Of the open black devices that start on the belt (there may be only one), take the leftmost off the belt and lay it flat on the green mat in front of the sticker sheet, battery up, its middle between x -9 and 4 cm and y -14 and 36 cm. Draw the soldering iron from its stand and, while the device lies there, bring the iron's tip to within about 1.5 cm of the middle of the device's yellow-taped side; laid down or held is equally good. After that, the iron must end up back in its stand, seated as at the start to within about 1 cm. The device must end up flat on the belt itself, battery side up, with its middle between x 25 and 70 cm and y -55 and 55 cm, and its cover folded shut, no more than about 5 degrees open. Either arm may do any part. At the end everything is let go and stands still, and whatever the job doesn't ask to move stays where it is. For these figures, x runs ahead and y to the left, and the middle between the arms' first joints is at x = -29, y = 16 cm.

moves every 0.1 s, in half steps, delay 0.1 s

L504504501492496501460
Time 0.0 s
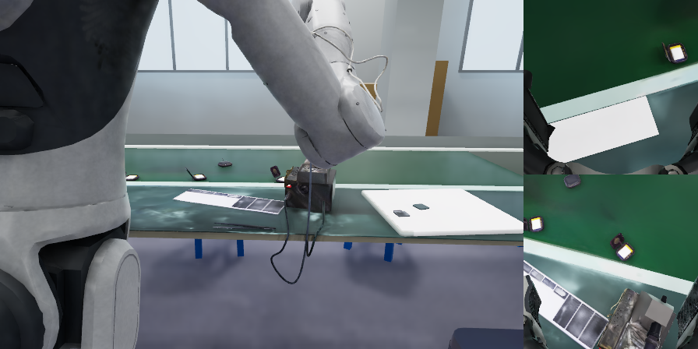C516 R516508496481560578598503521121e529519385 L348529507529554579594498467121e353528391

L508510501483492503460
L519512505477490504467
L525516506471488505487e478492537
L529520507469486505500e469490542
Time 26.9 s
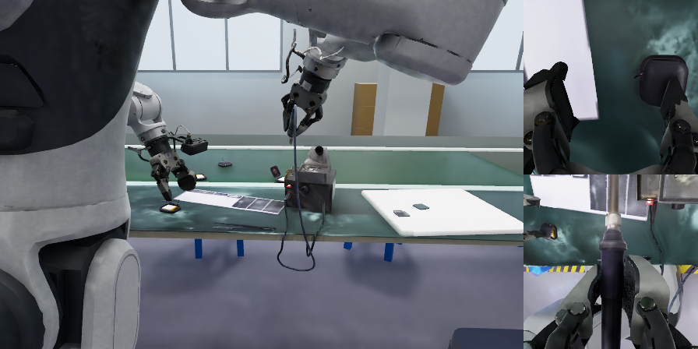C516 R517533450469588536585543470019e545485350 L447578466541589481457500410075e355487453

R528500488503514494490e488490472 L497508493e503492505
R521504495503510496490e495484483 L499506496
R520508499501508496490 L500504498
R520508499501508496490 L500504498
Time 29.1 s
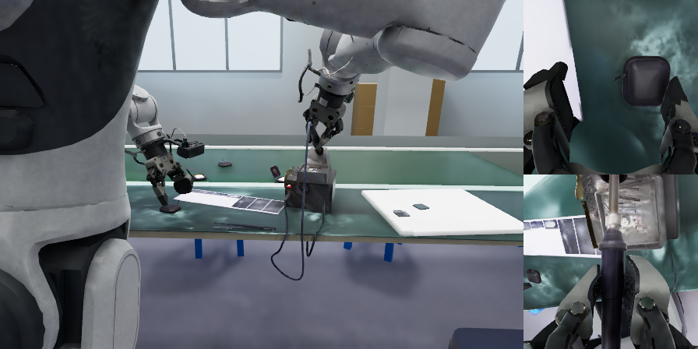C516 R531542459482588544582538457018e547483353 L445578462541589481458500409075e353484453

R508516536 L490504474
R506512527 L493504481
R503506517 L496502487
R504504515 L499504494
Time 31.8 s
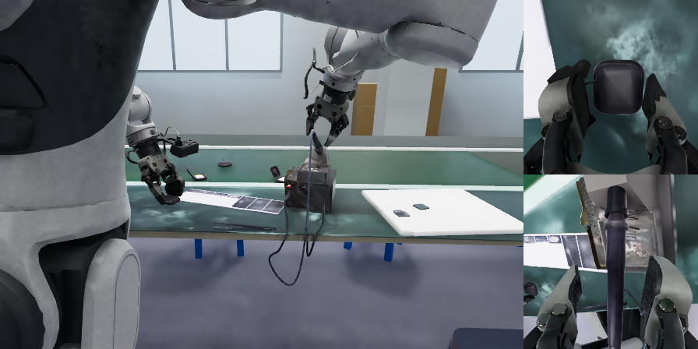C516 R535538466482589543583537458053e551481361 L442575459541589480457499410042e349483453

R513440482 L493460529
R509478495 L498484512
L498500498
hold
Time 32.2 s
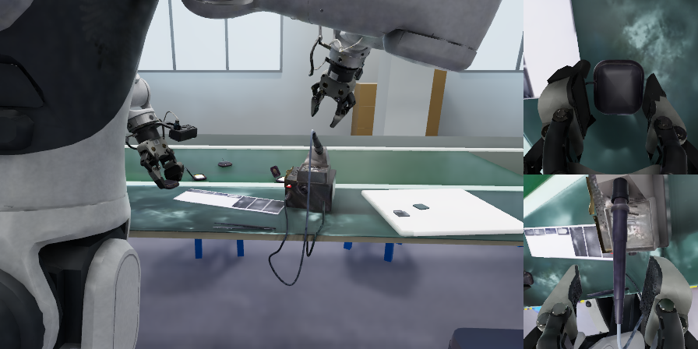C516 R537528463483588544582537457053e550482358 L441568463541589481458500409042e347478454

hold
L494500515500492500490
L487500532500484500490
L479500555500474500490
L473500569500468500490
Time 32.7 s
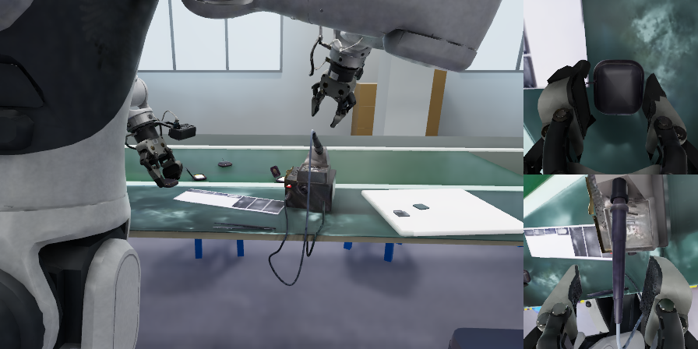C516 R537528463483588544582537457053e549482358 L440568467543589484464500407042e345478454

L480500549500476500490
L480500547500476500490
L479500557500470500490
L480502547500478502490
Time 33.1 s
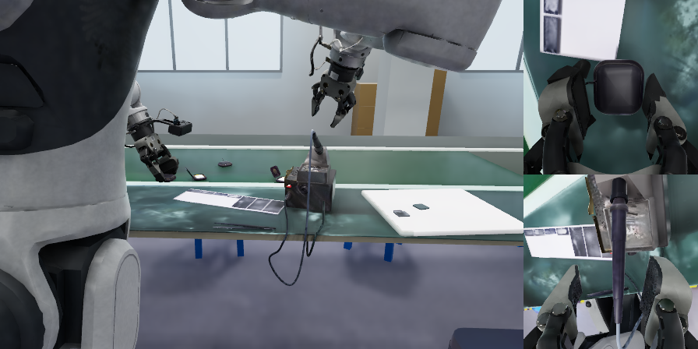C516 R537528463483588544582537457053e549482358 L435568478545589492483500401042e342478453

L482502548500478500490e491516492
L478502559500470500490e489520490
L481502545500476500490
L483502544500478500490
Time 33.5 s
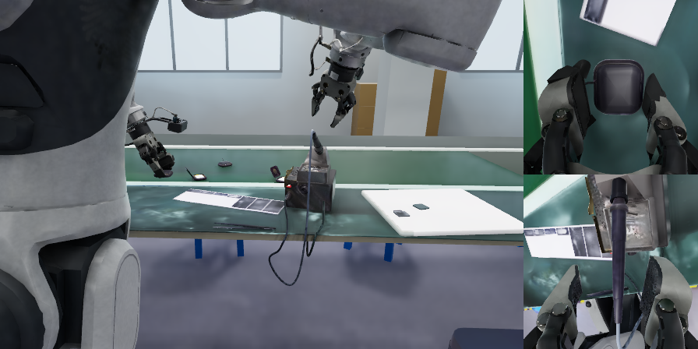C516 R537528463483588544582537457053e549482358 L431568488545589501501500400042e341480452

L478504559500470500490
L481504545500478500490
L481504543500478500490
L479506557500468500490
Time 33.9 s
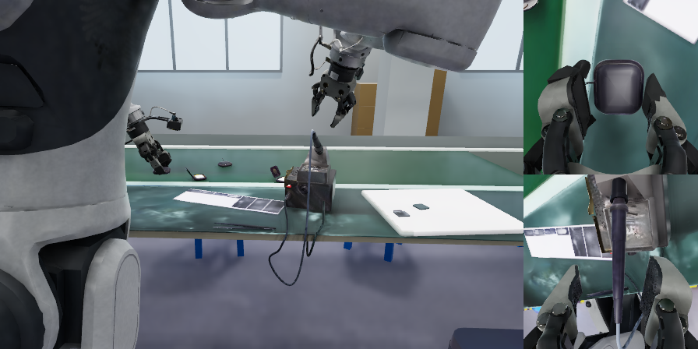C516 R537528463483588544582537457053e549482358 L428569497545589508517500401042e340481451

L472506571500462500490
L475508567498464500490
L473510567500464500490
L473512567500464500490e517524495
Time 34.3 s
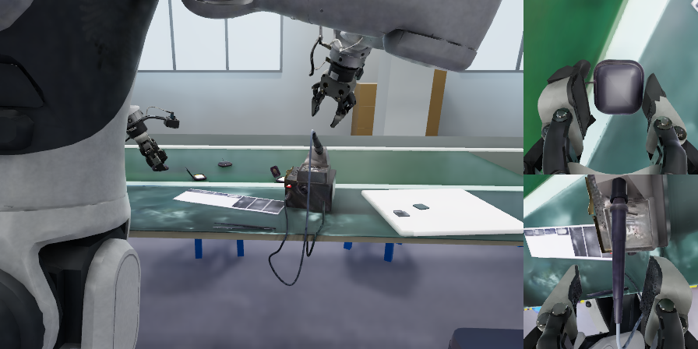C516 R537528463483588544582537457053e549482358 L422570511541589519541500409042e342483451

L473518565500466500490e525528496
L478522561500470498490
L482520546500478500490
L487524532500484500490
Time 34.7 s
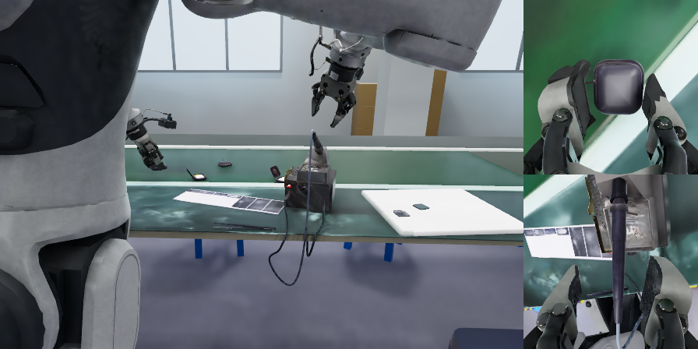C516 R537528463483588544582537457053e549482358 L417573523536589528560500420042e347487451

L492528525500490500490
L493528519498494500490
L494522515
L494516513500496500490
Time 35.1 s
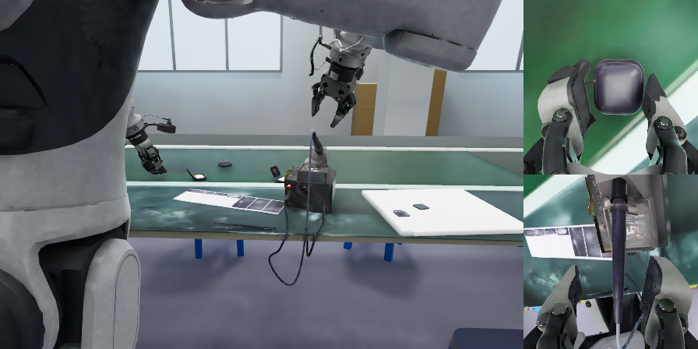C516 R537528463483588544582537457053e549482358 L416578528534589529565500424042e352489451

L496514512
L498512510500496500490
L496512510
L497512508
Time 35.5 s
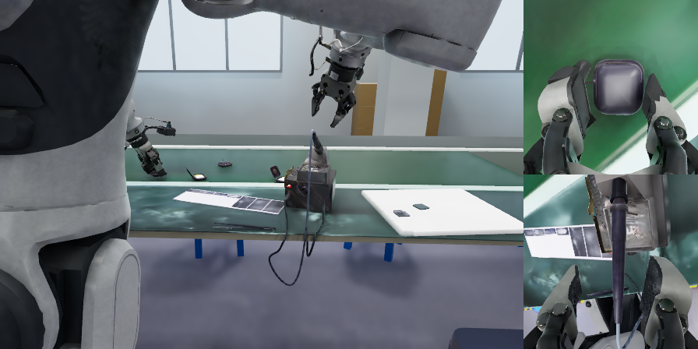C516 R537528463483588544582537457053e549482358 L415581530534589530567500425042e355490451

L497512508
L497510506500498500490
L497506504
hold
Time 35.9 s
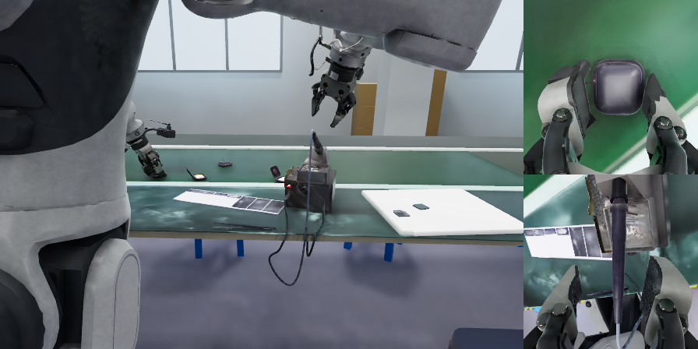C516 R537528463483588544582537457053e549482358 L414582531534589530567500426042e358491451

hold
hold
L500500500502500500531
L500500498500500500531
L500502498500500500527
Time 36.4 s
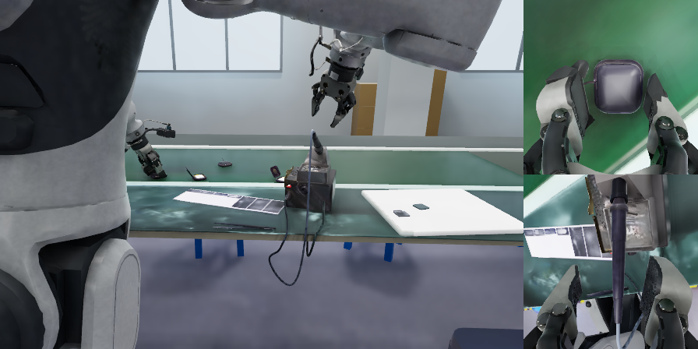C516 R537528463483588544582537457053e549482358 L414582531533589531567500426054e358491451

L498502500500500500509
hold
hold
hold
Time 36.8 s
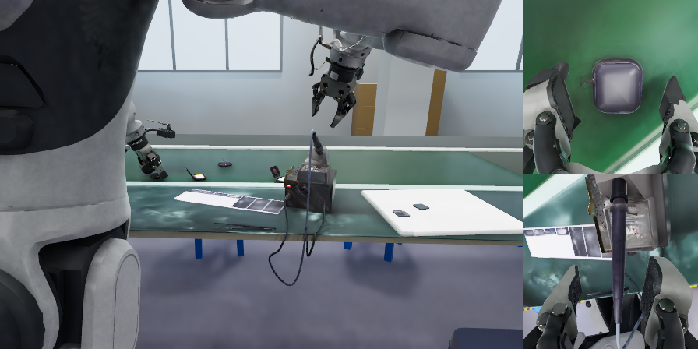C516 R537528463483588544582537457053e549482358 L414583531534589530567500426073e357490451

hold
L496464497
L493426493
L486404488
L481406481
L488446488
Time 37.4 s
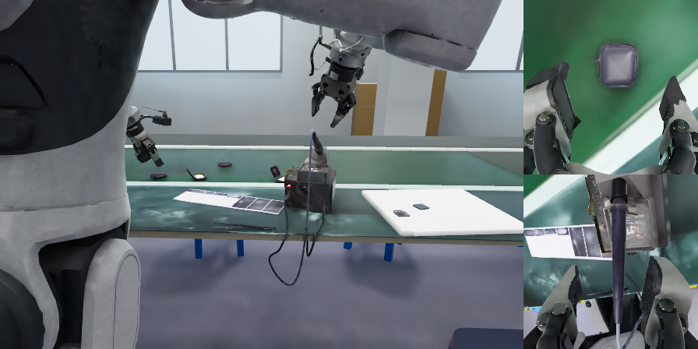C516 R537528463483588544582537457053e549482358 L411570529533589530568500426073e347486451

L500478498
L502498498
L502498498
hold
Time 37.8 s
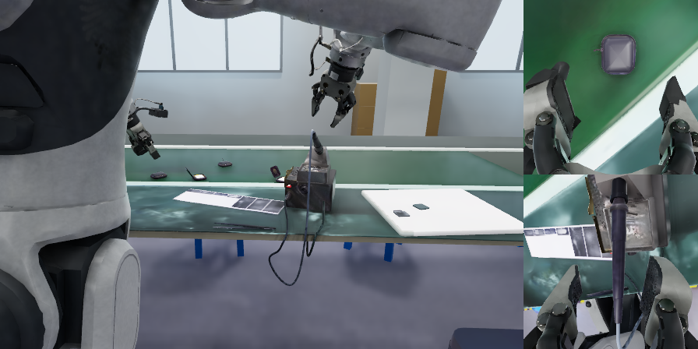C516 R537528463483588544582537457053e549482358 L410565528533589531567500426073e342484451

hold
hold
hold
hold
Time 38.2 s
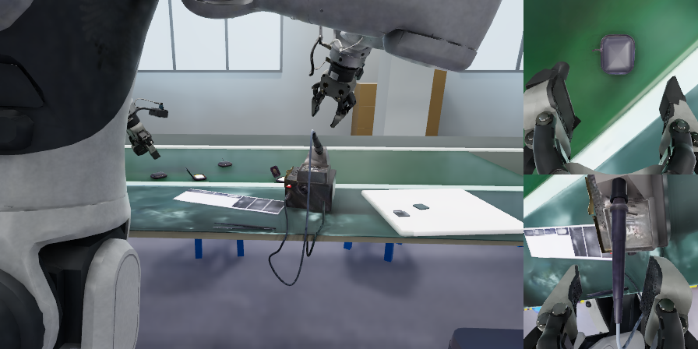C516 R537528463483588544582537457053e549482358 L411565528534589531567500426073e342484451

hold
hold
hold
hold
